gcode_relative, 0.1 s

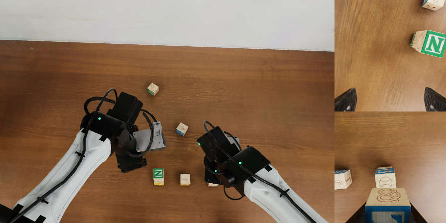R 227 -120 135, 23 -4 -97, -7 -100 3, 30. L 262 117 145, 7 -22 -97, -95 -32 0, 68. Camera 37 26 906, 43 1 -90, 5 -100 1

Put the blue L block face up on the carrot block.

T1 G91 G1 X-0.7 Y-0.2 Z-4.8 A0.0 B0.0 C0.3 S17.6
T2 G91 G1 X0.0 Y0.0 Z0.0 A0.0 B0.0 C0.0 S67.6
